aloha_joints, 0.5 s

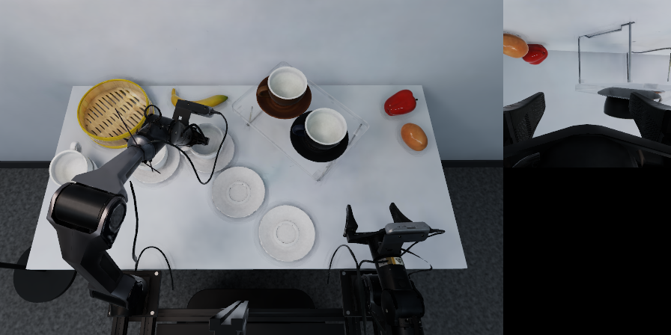R joints 1 1 3 2 19 -4, 180 -291 144, 95 2 -31, -4 100 -4, 99. L joints -17 106 -69 1 32 -1, 416 179 77, 40 -8 -91, 27 96 3, 8. Camera -6 -1 881, 37 0 -93, 0 -100 0
[-0.290, 1.843, -1.197, 0.011, 0.556, -0.012, 0.08, 0.024, 0.016, 0.046, 0.039, 0.329, -0.078, 1.00]

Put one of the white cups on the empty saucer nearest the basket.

[-0.294, 1.867, -1.177, 0.005, 0.523, -0.013, 0.00, 0.024, 0.016, 0.046, 0.039, 0.329, -0.078, 1.00]
